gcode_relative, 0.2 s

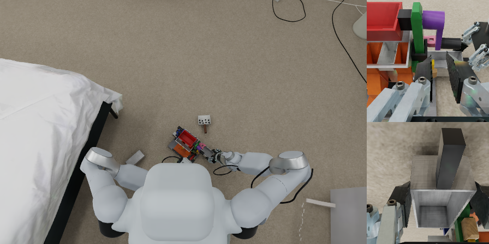R 345 -182 32, 31 39 -87, -78 63 1, 56. L 301 -73 190, 68 -56 -48, -63 -77 0, 18. Camera 43 -14 1495, 34 0 -94, 1 -100 0

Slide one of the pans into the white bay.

T1 G91 G1 X0.8 Y0.2 Z0.4 A0.0 B0.0 C0.0 S42.8
T2 G91 G1 X0.0 Y0.0 Z0.0 A0.0 B0.0 C0.0 S18.6
